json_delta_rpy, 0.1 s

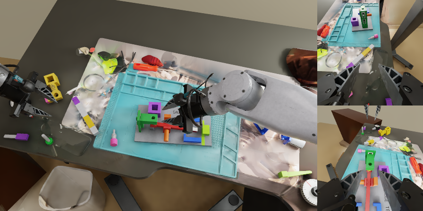R 415 73 117, 0 73 -68, 99 10 10, 36. L 381 419 121, 2 -56 -83, -100 1 -3, 45. Camera 83 40 790, 47 7 -88, 16 -99 0

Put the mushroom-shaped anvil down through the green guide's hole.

{"right": {"position": {"x": 1.2, "y": -1.3, "z": 3.5}, "rotation": {"roll": 1.5, "pitch": -2.4, "yaw": 0.1}, "grip": 0.46}, "left": {"position": {"x": -12.1, "y": 7.7, "z": -8.0}, "rotation": {"roll": 0.7, "pitch": 0.4, "yaw": 0.2}, "grip": 0.56}}
